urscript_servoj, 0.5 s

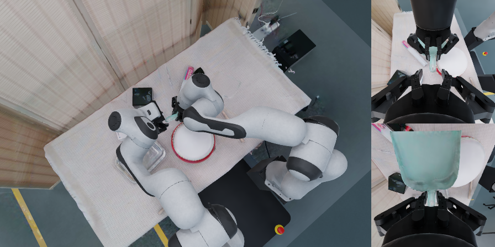R joints 13 7 9 -117 24 133 61, 551 25 262, 5 35 -93, -99 17 1, 26. L joints -11 8 6 -109 -32 110 63, 565 90 305, -9 -48 -87, -99 17 1, 54. Camera 284 174 1484, 17 -13 -98, -61 -79 0
servoj([0.2194, 0.1304, 0.1565, -2.0503, 0.4122, 2.3197, 1.0674]) # right
rq_move(178) # right
servoj([-0.1905, 0.1325, 0.1021, -1.9073, -0.5636, 1.9267, 1.0995]) # left
rq_move(92) # left

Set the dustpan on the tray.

rq_move(254) # right
servoj([-0.2290, 0.1509, 0.0872, -2.0051, -0.6033, 2.0748, 1.1322]) # left
